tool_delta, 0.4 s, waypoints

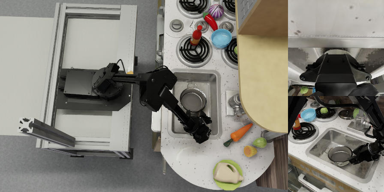R 185 968 202, 4 80 59, -100 2 5, 35. Camera 1019, 0 96 27, 100 0 0

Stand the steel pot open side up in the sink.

R504503507498505500495
